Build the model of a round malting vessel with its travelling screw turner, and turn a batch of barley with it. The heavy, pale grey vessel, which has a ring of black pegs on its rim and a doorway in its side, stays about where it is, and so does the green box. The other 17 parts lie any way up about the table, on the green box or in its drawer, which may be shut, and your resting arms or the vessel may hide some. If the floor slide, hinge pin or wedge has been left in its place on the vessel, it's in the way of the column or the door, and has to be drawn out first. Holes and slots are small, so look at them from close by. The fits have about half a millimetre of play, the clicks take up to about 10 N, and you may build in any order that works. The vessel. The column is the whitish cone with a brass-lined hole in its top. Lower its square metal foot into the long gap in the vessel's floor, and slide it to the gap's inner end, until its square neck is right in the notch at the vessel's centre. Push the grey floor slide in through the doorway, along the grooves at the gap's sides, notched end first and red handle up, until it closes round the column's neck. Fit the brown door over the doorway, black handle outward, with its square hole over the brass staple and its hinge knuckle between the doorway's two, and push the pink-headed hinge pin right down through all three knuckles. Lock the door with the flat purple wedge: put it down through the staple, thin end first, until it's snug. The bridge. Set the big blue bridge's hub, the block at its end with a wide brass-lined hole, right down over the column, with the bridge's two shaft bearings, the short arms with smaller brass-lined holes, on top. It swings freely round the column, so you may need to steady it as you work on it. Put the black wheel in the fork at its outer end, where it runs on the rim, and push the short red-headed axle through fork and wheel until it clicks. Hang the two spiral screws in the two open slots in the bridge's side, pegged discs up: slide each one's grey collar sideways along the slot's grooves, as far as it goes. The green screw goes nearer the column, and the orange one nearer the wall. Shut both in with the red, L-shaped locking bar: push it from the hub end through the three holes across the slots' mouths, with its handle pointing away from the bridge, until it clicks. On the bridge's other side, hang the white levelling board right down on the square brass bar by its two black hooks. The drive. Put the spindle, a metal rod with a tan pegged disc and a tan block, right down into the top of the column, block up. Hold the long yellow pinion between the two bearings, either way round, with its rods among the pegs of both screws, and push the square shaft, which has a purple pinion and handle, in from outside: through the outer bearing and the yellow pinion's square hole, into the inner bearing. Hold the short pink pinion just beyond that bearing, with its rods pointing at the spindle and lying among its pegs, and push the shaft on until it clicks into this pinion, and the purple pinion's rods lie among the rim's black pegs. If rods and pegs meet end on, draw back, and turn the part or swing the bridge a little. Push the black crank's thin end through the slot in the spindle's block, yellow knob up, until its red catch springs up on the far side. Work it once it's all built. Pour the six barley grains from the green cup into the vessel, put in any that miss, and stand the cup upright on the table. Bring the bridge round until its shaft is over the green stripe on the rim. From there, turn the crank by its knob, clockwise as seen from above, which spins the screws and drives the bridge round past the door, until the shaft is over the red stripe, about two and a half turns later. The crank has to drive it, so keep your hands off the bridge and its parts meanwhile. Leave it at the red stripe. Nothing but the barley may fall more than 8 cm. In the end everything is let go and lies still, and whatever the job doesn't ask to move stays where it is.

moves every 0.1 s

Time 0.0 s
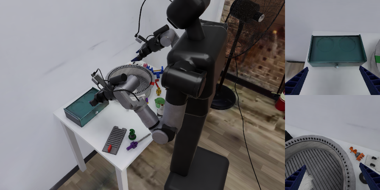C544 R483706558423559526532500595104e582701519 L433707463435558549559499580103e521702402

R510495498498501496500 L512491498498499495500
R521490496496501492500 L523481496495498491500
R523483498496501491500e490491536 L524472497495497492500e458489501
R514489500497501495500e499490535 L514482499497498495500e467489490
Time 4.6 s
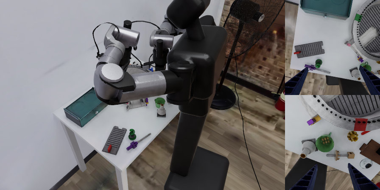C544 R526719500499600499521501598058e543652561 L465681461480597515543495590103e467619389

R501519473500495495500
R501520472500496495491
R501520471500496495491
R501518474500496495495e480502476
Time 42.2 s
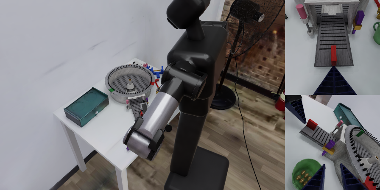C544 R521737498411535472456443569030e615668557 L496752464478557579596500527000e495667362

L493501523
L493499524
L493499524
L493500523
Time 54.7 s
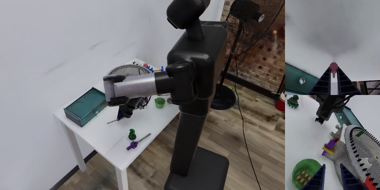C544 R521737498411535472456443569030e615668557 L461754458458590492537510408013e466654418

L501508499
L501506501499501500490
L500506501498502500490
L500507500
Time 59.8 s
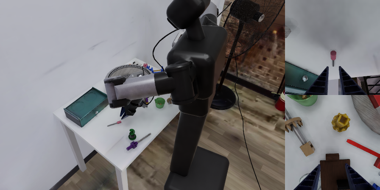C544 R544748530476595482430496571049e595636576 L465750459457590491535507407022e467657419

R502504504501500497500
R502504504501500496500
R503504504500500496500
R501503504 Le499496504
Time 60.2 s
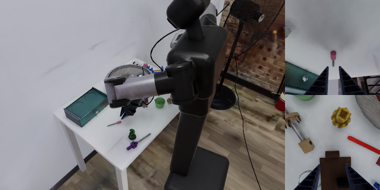C544 R545749532481597482429499571049e593636576 L466750459457590490535507407022e467657419

R501501502 Le499496504
hold
hold
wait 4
R499508498
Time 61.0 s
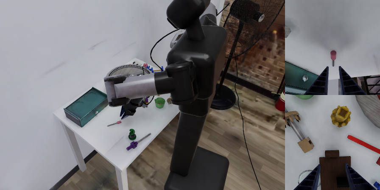C544 R545750532481597482429499571049e593637576 L465750459457590491535507407022e467656420

R498515497500501499500
R499514497
R500512499
R500511498
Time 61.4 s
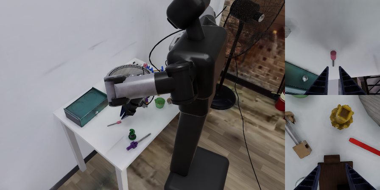C544 R544754531481597482430500571049e591641576 L465750459457590491535507407022e467656420

R500510498
R500507499
R500507499
R500507498
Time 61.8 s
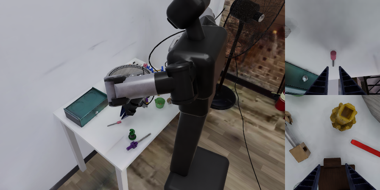C544 R544757530482597482430500571049e590644575 L465750459457590491535507407022e467656420

R500507498
R500506499
R500505499
R500503499
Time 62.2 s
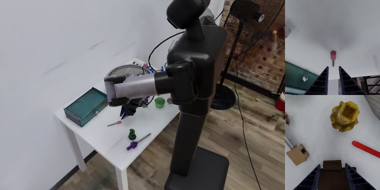C544 R543759530482597482430500571049e589646575 L465750459457590491535507407022e467656420

hold
R501501499499500499460
R501501499499500499460
R499500500500500500466
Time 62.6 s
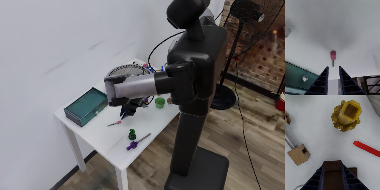C544 R544759530482597482430501572034e589646575 L465750459457590491535507407022e467656420

R499500500500500500468
R500500500500499500468
R500500500500500500468
hold
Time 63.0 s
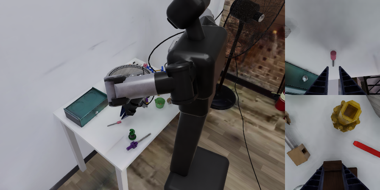C544 R544759530482597482430501571034e589646575 L465750459457590490535507407022e467656420

hold
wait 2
L500495504501493497500
L499490508503485494500
L495486513505482494500
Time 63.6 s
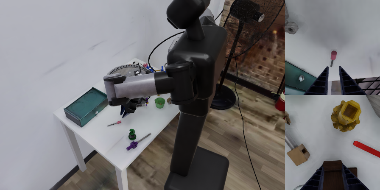C544 R544759530482597482430501572034e589646575 L466748461465593487548506412022e467655421

L495486511504482494500
L496486512504482493500
L495486511504482493500
L495486511504482494500
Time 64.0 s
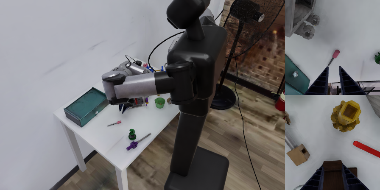C544 R544759530482597482430501572034e589646575 L466742465479596484569503428022e466652421

L495486511504483494500
L495485511504483494500
L495486510504482494500
L496486510504482493500
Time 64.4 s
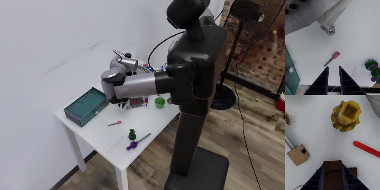C544 R544759530482597482430501572034e589646575 L466738469491599485583499445022e466651421

L495486510504482493500
L495486510503482494500
L495486510503482494500
L496486511504482493500
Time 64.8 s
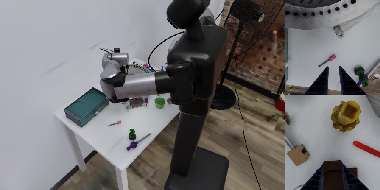C544 R544759530482597482430501572034e589646575 L465732474507599490595491471022e465649421

L497486510504482493500
L496487509503482493500
L496487509503482493500
L496487510504482493500e498493497
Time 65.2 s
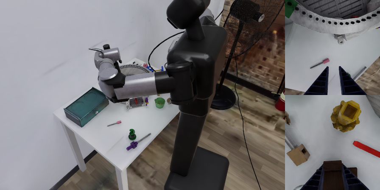C544 R544759530482597482430501572034e589646575 L465727478518598497598482493022e465649420

L497487509504483493500e498493496
L495487509503483494500
L496486510504482493500
R499488500 L496486510504482493500
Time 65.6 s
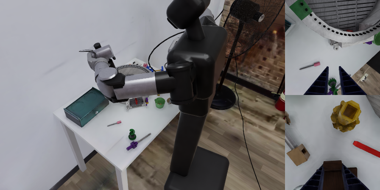C544 R544759530483597482430501572034e589645575 L465720483529595510593470519022e464647418

R499476500 L496487509503482493500
R490468498502495502490 L497489509503485494500
R484467495504492503490 L496490507503487495500
R481469494504492504490 L497491506503488495500
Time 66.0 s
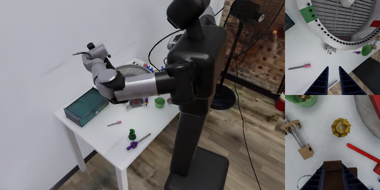C544 R541747528482597484426498567034e588639576 L464716487534592520584461537022e464647416

R481471494504491504490 L497492506503489495500
R479471494505490503490 L497492506503488495500
R477470493505490504490 L497491506502488495500
R473472490505488505490 L497490506502488495500
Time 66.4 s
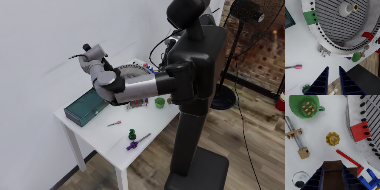C544 R533735526480597488418490556034e582637576 L464712490537588529573453549022e464647413

R473475490506487505490 L497490508503487495500
R476479491506490505490 L497492505503489496500
R476480491506490504490 L498491506503489495500
R472479490507487505490 L498489508503486494500
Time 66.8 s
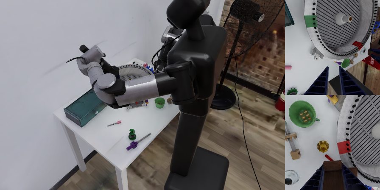C544 R523727523476597494411481541034e572637576 L463708493537584539559446560022e464647410

R476484493506490505490e478506495 L498491506502489496500
R477485492507490504490e476508493 L498491505502489496500
R474483490508488505490 L498489508503486494500
R477486492506491505490 L498492505503490496500e502507491
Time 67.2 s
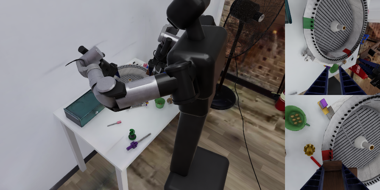C544 R513721519471596499407472524034e561639573 L462704496535580549544440567022e464648406

R477487494507491505490 L498492505503490496500e503508490
R471485492509488506490 L498489508503486494500
R479489493506492504490 L498492505502490496500
R479491494507492505490 L498491505503490496500
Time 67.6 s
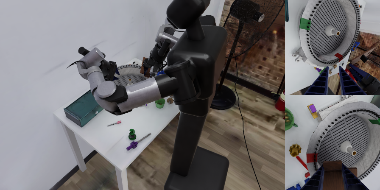C544 R504716517465594505407465509034e551639569 L462701499532576557528435571022e465650402

R472489492511488506490 L497488508503485494500
R480492493507492504490 L498492504502491496500
R480493494507493505490 L499492505502491497500
R472491492511489507490 L497489508503485494500
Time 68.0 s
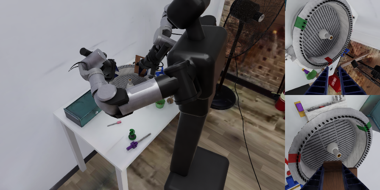C544 R494713514457590511410458491034e542639563 L461697502527571565509431572022e466650398

R467490488512487508490 L497487508504484494500
R467492490512488508490 L497488508504483494500
R468495490513489508490 L499492505502491497500
R468497490513489508490e476491475 L501498500
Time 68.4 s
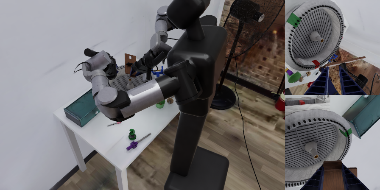C544 R482710509446583517417452471034e533639555 L461693505519567571491429570022e466649393

R470502491512490508490e479492476
R473505493511491507490
R481507494509493505490
R485506496507495504490
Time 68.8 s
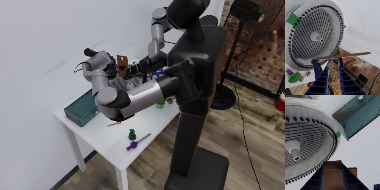C544 R471712506436574521427451452034e526638547 L461693505519567571491429570022e466649394

R487507497506496504490
R489506498504497503490
R492506498503497502490e495498492
R493504498503498502490e495498492
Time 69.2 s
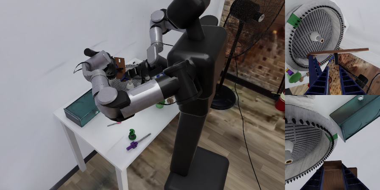C544 R467715505433570523431451447034e524640543 L460693505519567571492429570022e466649393

R494502498503498502490
R494502499503498502490
R494502500503498502490
R495503499502498502490
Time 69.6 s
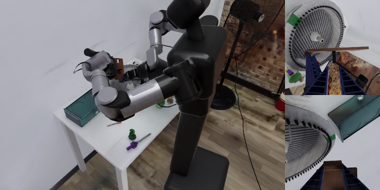C544 R465716504430568523433451444034e523640541 L460693505519567571492429570022e466649393

R496503499
R498502499
hold
hold
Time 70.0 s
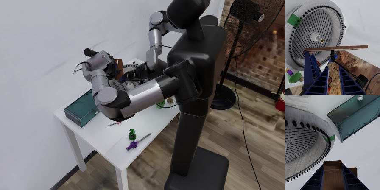C544 R465716504430567523434451443034e522641541 L460693505519567571492429570022e466650394

hold
L501506506
L501510510500499499500
L503510510
L502508508
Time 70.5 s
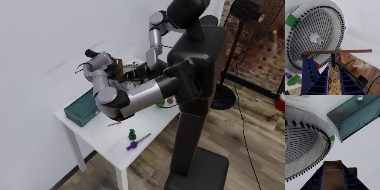C544 R464716504430567523434451443034e522641541 L461696508519567571491429570022e466651396

L502507508
L502506507
L501505506
L501505505
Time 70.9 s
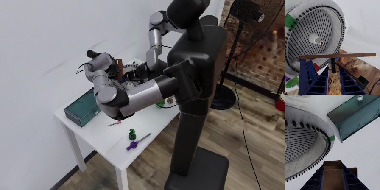C544 R464716504430567523434451443034e522641541 L461698510519567571491429570022e466653398

L501505505
L502504506
L502504506
L501503504
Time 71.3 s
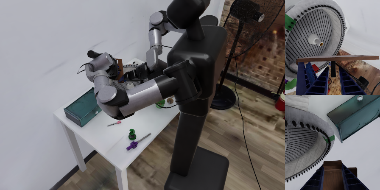C544 R464716504430567523434451443034e522641541 L462700512519567571491429570022e466653399

L501502502
L500500501500500499478
L501500501500500499478
L501500501500500499492
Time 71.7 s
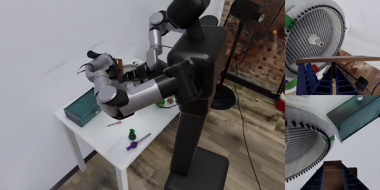C544 R464716504430567523434451443034e522641541 L462700512519567571490429570008e466654400

L501500501500500500493
L501500501500500500493
L501500501500500500493
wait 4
R500500500501500500514
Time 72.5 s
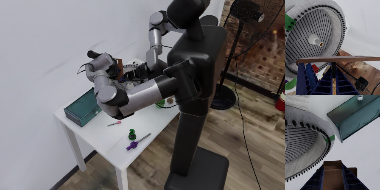C544 R464716504430567523434451443034e522641541 L462700512519567571490429570008e466654400

R500500500501500500512
R500500500500500500510
hold
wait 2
R507493498
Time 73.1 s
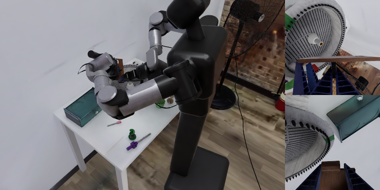C544 R465716504430567524434451442044e522640540 L462700513520567571490429570008e466654400

R514487496
R517483494
R517483494
R509490496
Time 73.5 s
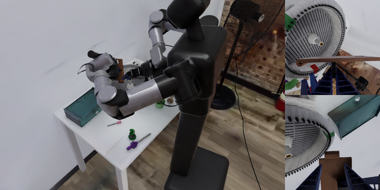C544 R471710502430567524434451443044e522639540 L462700512519567571490429570008e466654400

R502497498
hold
hold
R512508497497502493500
R523517494493504486500
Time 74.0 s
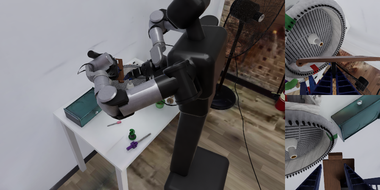C544 R475712501435573523430455445044e522638541 L462700512519567571490429570008e466654400

R526520491492505483494
R525519492492506483494e500495501
R524519491491506484494e501495502
R523517493492506485500
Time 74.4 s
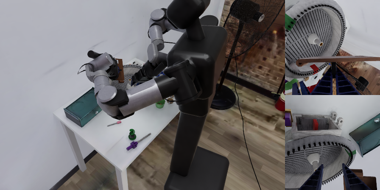C544 R486721497457589517416468457038e523638542 L462700512519567571490429570008e466654400

R525519493492506484500
R525520492492505483500
R523518493493505485493
R518515494494505488493
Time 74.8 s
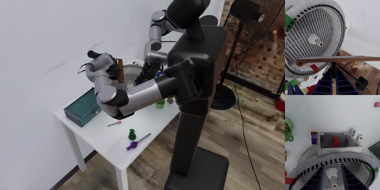C544 R496728494479597509408484465032e524641544 L462700512519567571490429570008e466654400

R515513495495504490500
R508507498497503494500
R507506498497502495500
R508506498497502495500
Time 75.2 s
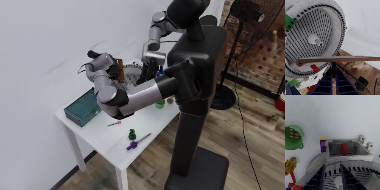C544 R501731492489599505405491469030e526644545 L462700512519567571490429570008e466654400

R508507498498502495500
R506506498498502496500
R506505497498501496500
R506504497498501496500
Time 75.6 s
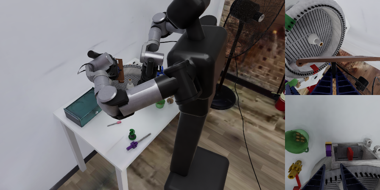C544 R503733492495600503404496471030e526645546 L462700512519567571490429570008e466654400

R505504498498501497500
R505504498498501497500
R504503499499501497500
R502502499
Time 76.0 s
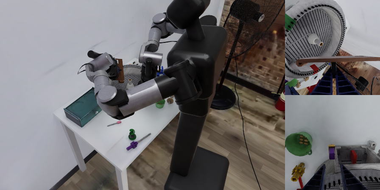C544 R505734491499600501404499473030e527646546 L462700512519567571490429570008e466654400

hold
hold
hold
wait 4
R500509500500501500500
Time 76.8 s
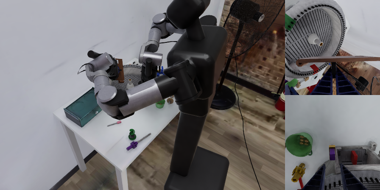C544 R505735491499600501404499473030e527647546 L462700512519567571490429570008e466654400

R500516500500502500500
R501515501
R501511500
R501510500
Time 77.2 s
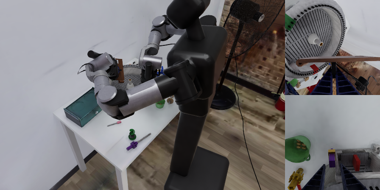C544 R505741491499600501403499474030e527650545 L462700512519567571490429570008e466654400

R501510501500501499500
R500508501
R500506501
R500506501
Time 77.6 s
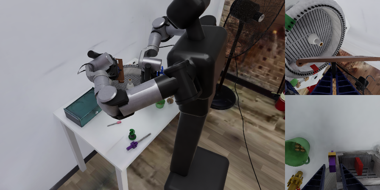C544 R505743491500600500403500475030e527651544 L462700512519567571490429570008e466654400

R500507501
R501507500
R501505500
R500502501
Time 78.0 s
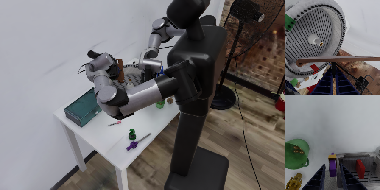C544 R505745491500600500403500475030e527652544 L462700512519567571490429570008e466654400

hold
R500500501500499500470
R500500501500500500470
R500500501500500500485
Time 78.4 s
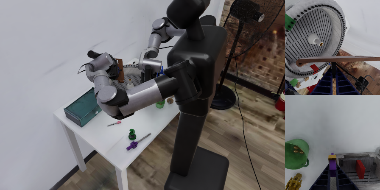C544 R505745491500600500403500475012e527652544 L462700512519567571490429570008e466654400

R500500501500500500490
R500500501500500500490
R500500501500500500490
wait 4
R500498501
R500495501
R500493501
R500493501
